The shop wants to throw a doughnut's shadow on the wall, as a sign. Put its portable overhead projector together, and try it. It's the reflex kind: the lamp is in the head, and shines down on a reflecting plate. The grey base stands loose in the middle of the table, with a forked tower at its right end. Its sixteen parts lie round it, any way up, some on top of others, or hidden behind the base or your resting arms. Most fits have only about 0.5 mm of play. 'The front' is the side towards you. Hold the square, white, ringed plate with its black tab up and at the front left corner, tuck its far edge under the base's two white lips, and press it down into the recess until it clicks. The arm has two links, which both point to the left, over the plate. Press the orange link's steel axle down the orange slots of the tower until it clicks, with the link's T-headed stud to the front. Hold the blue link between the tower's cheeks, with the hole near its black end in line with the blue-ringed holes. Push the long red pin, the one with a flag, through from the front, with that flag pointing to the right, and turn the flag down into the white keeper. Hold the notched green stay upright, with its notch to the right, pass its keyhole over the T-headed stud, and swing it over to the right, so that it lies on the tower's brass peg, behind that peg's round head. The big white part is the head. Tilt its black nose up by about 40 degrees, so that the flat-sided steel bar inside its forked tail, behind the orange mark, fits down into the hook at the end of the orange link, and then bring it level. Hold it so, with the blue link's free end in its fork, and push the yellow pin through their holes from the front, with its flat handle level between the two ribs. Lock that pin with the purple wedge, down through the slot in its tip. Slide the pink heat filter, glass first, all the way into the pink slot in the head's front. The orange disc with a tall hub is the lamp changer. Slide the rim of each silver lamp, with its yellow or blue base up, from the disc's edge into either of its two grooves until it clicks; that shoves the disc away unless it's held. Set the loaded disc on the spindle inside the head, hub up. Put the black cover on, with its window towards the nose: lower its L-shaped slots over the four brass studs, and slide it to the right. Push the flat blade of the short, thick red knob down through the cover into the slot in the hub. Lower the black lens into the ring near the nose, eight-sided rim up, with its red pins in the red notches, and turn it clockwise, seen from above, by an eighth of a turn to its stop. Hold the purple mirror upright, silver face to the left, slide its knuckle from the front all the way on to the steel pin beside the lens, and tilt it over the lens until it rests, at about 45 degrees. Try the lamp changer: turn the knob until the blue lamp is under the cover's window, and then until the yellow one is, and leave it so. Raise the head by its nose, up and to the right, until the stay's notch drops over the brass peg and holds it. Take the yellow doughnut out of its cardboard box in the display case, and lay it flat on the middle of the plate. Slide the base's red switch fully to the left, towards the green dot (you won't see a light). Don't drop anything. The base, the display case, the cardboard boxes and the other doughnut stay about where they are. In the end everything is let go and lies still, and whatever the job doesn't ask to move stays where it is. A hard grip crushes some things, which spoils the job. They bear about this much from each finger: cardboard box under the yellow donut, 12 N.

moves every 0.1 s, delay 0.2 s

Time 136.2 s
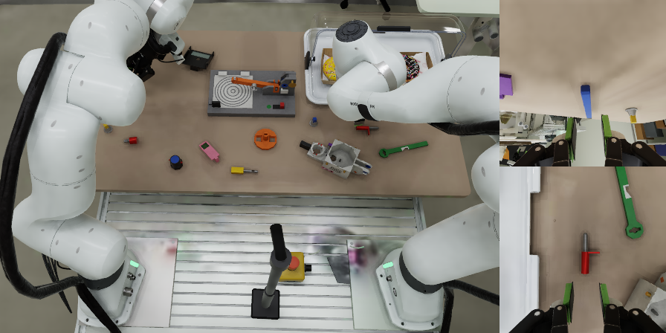C565 R575749402527596497501496400035e603626310 L401752438440571462554501416035e420649359

hold
hold
hold
hold
